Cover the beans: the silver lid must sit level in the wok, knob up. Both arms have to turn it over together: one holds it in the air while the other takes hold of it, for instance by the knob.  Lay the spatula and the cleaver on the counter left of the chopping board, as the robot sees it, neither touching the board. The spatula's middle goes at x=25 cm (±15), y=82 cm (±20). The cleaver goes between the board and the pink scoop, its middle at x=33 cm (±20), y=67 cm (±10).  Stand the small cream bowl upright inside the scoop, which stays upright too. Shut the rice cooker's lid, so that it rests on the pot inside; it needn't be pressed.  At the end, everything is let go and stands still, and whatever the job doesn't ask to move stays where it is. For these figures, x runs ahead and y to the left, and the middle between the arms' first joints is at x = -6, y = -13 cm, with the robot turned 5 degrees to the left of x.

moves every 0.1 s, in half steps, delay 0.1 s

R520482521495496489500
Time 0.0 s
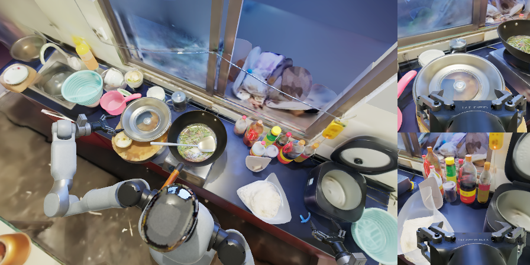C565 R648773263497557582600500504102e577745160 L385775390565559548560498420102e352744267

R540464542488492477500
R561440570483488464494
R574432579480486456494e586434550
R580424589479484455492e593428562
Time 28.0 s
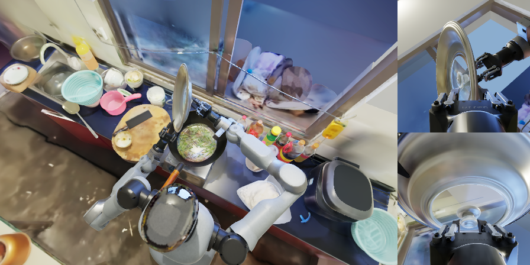C565 R486728401421476557531405504034e598712291 L473746375558444559578559479040e375781257

R500496500
R500496500
hold
hold
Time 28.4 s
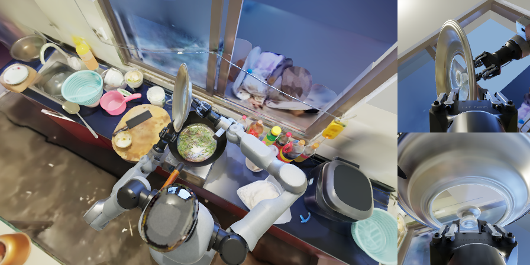C565 R486727401421476557532405504034e598712291 L473746376558444559578559479040e375779255

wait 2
L481518481497500504500
R500502500 L464536460496500505500
L444548448494496510500
L433552444491496514500e465402428
R501504497502498495490 L411550458481492528500e441346434
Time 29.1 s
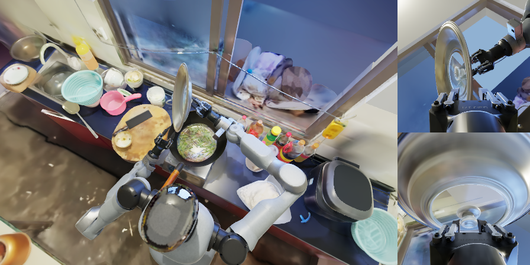C565 R486727401421476557532405503034e598712290 L462756366560451563575563477040e370764244

R504506494505498488490 L399544473472488541500
R508510489510496475490 L390532487466486551500
R512516485513494464490 L388528492463484555500
R517516480517490455490 L395532493460486557500
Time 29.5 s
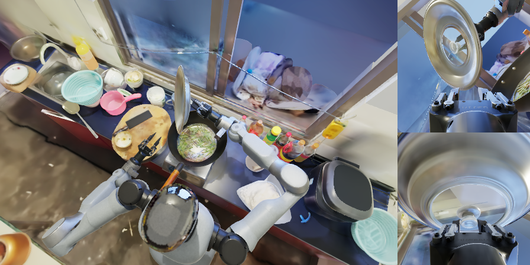C565 R487729399417483553519402499034e598708289 L442765364563484576557575468040e364733233

R520516478521490449490 L402540494457488556500e542346460
R523516479522490446490 L409544493457492556500e553420450
R522516477522490446490 L405542495458490553500
R522518477522490446490e496444475 L409544497455490552496
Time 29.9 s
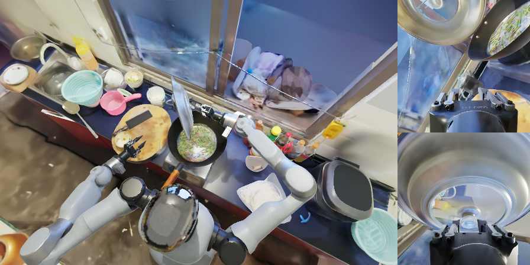C565 R490733394411508545484403484034e598696285 L421775363552534579530579446040e369706226

R522518477522490446490e493444474 L414546495455492552500e488512511
R518520475522488446490 L417546496455494552495e460522541
R518522473522488446490 L417544500454492551500
R516532474522490446490 L415546501454492551500
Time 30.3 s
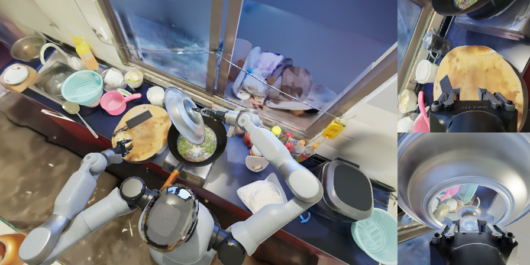C565 R494737389416535541450420467034e596685280 L402787361526575561508562422036e366706231

R515536472522490446490 L411548498455494552500e426526628
R514544470522488446490 L424540501462494544500e440534623
R511550469522488446490 L440532506468494534500
R508568467522490446490 L457524504478494523500
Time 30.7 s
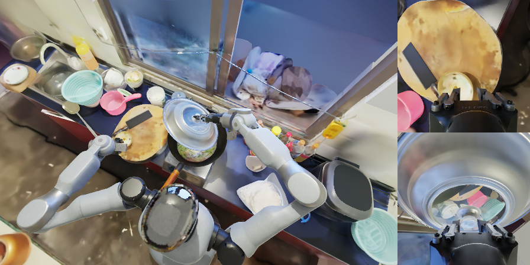C565 R497745383431559542428451451034e591674276 L386797360493594535495534406035e353709254

R506582463524488445490 L471514504488496515500e485522550
R503586462519488450490 L485506501495498507500e493534517
R503580467516490456490
R504558478511494469490
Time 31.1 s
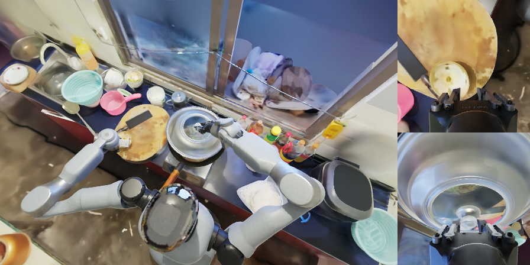C565 R498761376454575548421491439034e584666276 L381800361484595526495526404035e350714265

R505542484508496480490e497508513 Le497538495
R507520496506500490490e509514509 Le497536495
R502508499
R502500504
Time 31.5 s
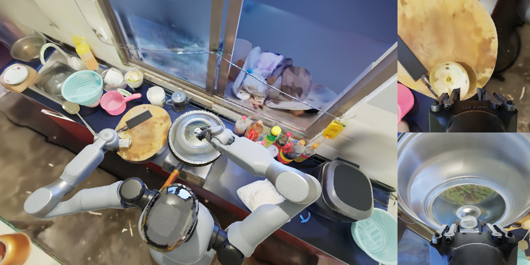C565 R498766373460577549422500437034e582665277 L381800360484595526495526403035e350717264

R505500506
R505500506
R505500504
R504500503
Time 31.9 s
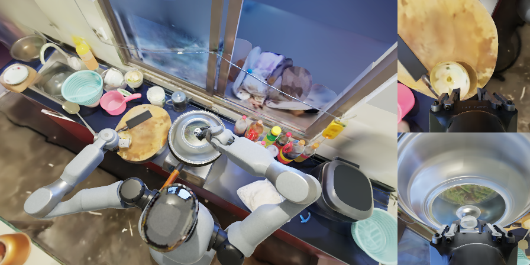C565 R498766374460577550422500438034e582665277 L381800361484595527495526404035e350717264

hold
hold
hold
R498516501
R494534501
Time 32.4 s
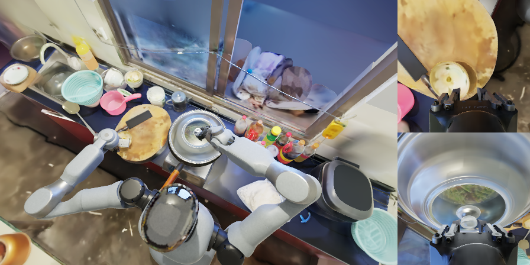C565 R498766374460577550422500438034e582666278 L381800361484595526495526404035e350718264

R494542496
R495538496e518536522
R497528499e523540519
R495526496
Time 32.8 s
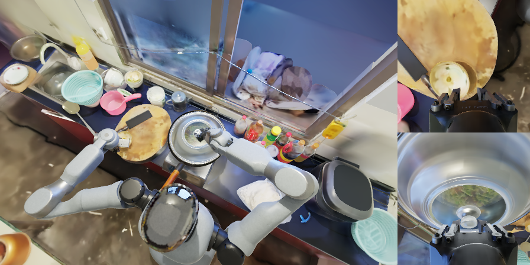C565 R498773375461577551421501438035e583670281 L381800361484595526495526404035e350718264

R496518493
R496514493
R495508494
R495508494
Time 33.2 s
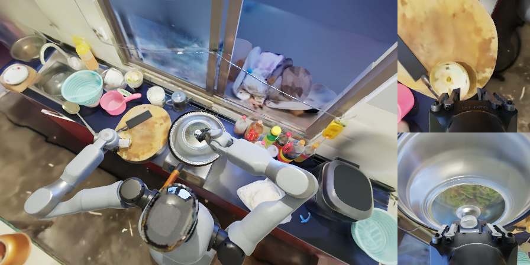C565 R498774375461577551421501438034e585673282 L381800361484595526495526404035e350718264

R495508494
R495508494
R495508494
R495508494
R498504496500500500528
R500500500500500500528
R499500498500500500524
R500504496497500499508e507510501
R499504494e507510501
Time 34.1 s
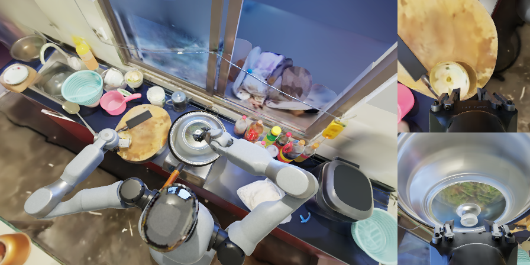C565 R498773376461576552421501439060e585673282 L381800361484595526495526404035e350718264

R499506494
R500506496
R502508495
R502508495
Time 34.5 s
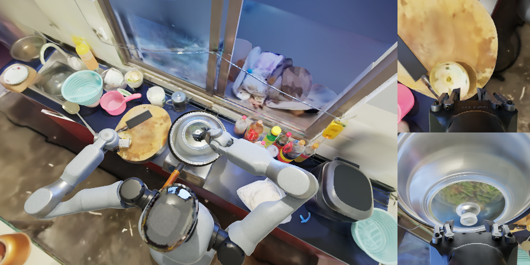C565 R498773376461576551421501439060e586674282 L381800361484595526495526404035e350718264

R500506496
R499502498
R499502498
hold
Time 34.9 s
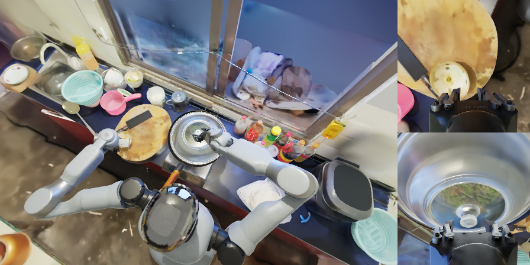C565 R498774375461577551421501439060e587673280 L381800361484595526495526404035e349718264

hold
R511474483 L494522505
R524450468 L489544510
R537426458 L486556512e497538511
R544422450504500503500 L487556514e497550511
R559428445507500505500 L492550511
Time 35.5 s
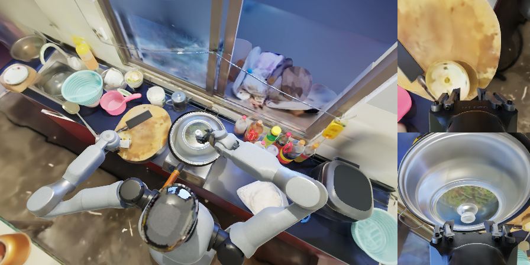C565 R505763367461577551421500439060e593671268 L378810363484595527494526404035e349721266

R571438441510500506500 L492540511
R590454435512502510500 L494522505
R600462433515500512500 L496506502e501528497
R597472439515502512500 Le504530494
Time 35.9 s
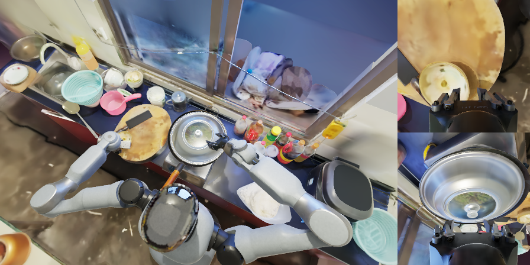C565 R522753355456569557422501438060e605675243 L377815364483595526494526404035e349725267

R584474445513502511500
R559482461509500509500e521550401
R542486476508502507500e507532431
R519492488
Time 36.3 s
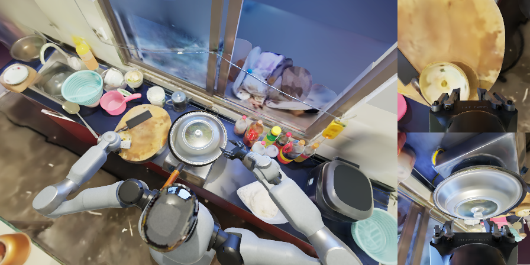C565 R535749347452562562421501438060e612686223 L377815364484595526494526404035e349728267

R504494495
R498496501
R500496500
R500496500
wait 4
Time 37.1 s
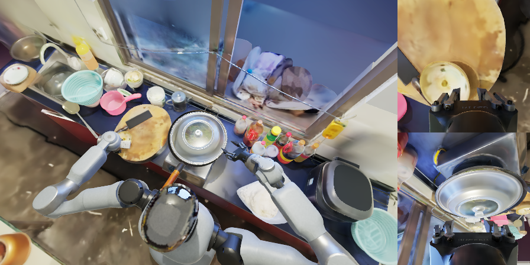C565 R536749346452562563421501439060e613687219 L377815364484595526495526404035e349728267

L500502500500500500465
L500502500500500500465
L495486512504502498476
L489470526509504495495
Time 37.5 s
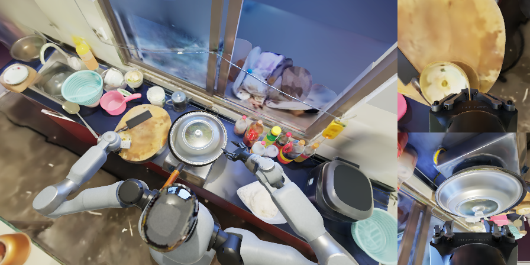C565 R536749346452561563421501439060e613687219 L377815364484595527494526404004e349728266

L475452551515506494500
L468442573518506495500
L456454599512502496500
L451470615
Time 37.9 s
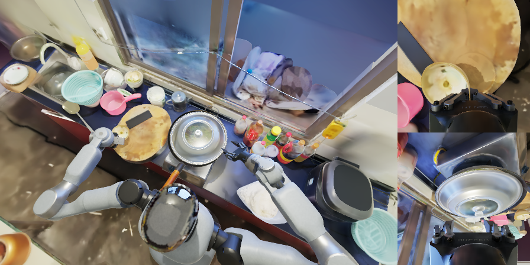C565 R536749346452561563421501439060e613687219 L372806377490593535491534407004e349730269

L442484629499496503497
L439492630497492504497
L440496632495492503497
L437498627492492502497e519474632
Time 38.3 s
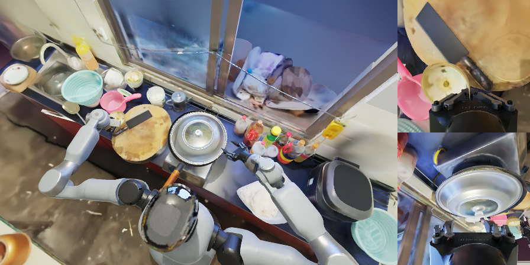C565 R536749346452561563421501439060e613687219 L362804403487594533492532406004e350728292

L435498628493492504497
L434496630496492505497
L440498614496492502497
L444500596495492503497
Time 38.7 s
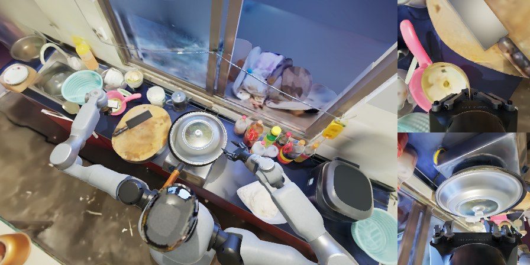C565 R536749346452561563421501439060e613687219 L354803426485595529494528404004e355724315

L454500564496494502497
L471498544498496501497
L480500517
L495500507
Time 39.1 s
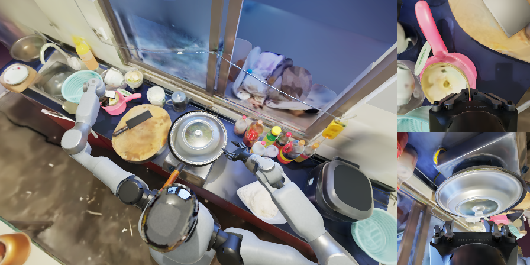C565 R536749346452561563421501439060e613687219 L346803438484595526496526403004e362722329

hold
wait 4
L497516508
L492530511
L483550515
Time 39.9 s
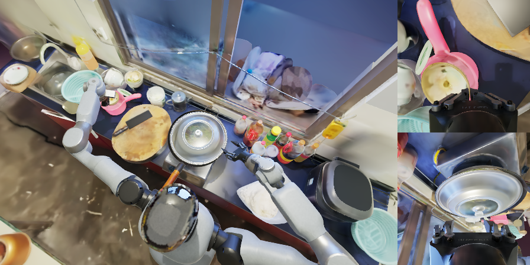C565 R536749346452561563421501439060e613687219 L346806439484595526496526403004e364722332

L478560523
L478562523
L476558519
L478554514
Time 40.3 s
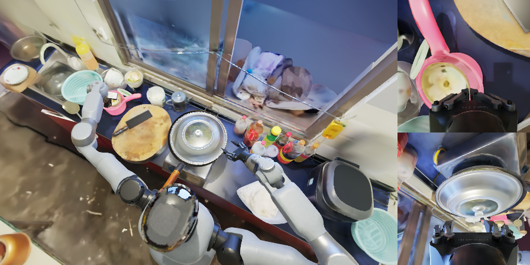C565 R536749346452561563421501439060e613687219 L344818444484595526496526404004e370723339

L480550513e538502539
L484538508e532496531
L479524504
L487520502
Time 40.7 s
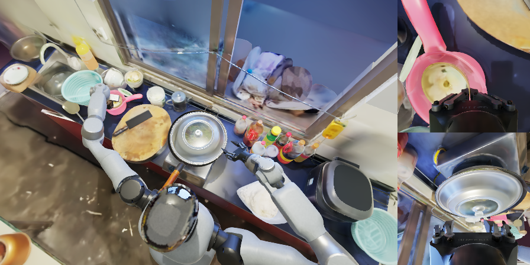C565 R536749346452561563421501439060e613687219 L342826446484595526497526403004e376725345

L494520501
L498510501
L496502500
hold
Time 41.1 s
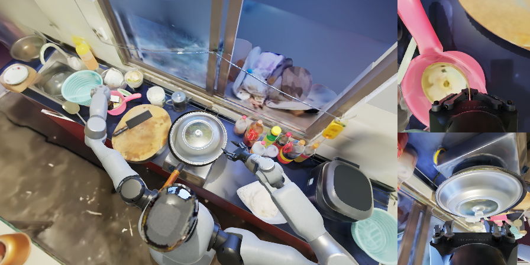C565 R536749346452561563421501439060e613687219 L342830447484595526497525403004e377726346

hold
hold
hold
L500500500500500500514
